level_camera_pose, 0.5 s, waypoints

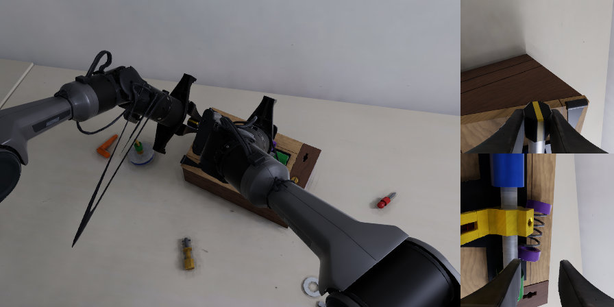R 61 526 423, 31 70 65, 33 -72 62, 29. L -78 575 511, 49 80 35, 39 -56 73, 20. Camera 697, 0 80 60, 100 0 0
R515631356531570565533428562029 L480644378549580535539444573020

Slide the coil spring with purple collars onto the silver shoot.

R510629354528569566570438535029 L480644378549580535539444573000
